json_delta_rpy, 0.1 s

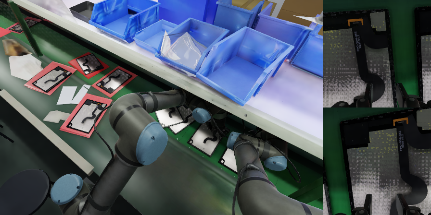R 667 -197 31, 2 23 -97, -9 -97 -23, 37. L 678 -48 28, -3 -22 -97, -9 -97 23, 36. Camera 51 -115 975, 50 37 -78, 59 -80 0

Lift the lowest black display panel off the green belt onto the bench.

{"right": {"position": {"x": -0.6, "y": 5.1, "z": 0.4}, "rotation": {"roll": 0.0, "pitch": 0.0, "yaw": -0.5}, "grip": 0.41}, "left": {"position": {"x": 1.1, "y": 5.9, "z": 0.3}, "rotation": {"roll": 0.2, "pitch": -0.1, "yaw": -0.3}}}
